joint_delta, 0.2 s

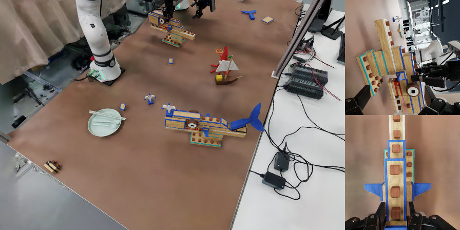R joints 55 11 18 -122 -5 132 80, 161 14 173, 0 0 -100, -5 -100 0, 42. L joints 10 13 -24 -157 -86 104 87, 257 199 160, -22 -96 -15, -19 -11 98, 88. Camera 838 -1160 901, -28 50 -82, 88 48 -1

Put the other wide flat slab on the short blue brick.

R502496501493500504507501 L513470525545603499447501
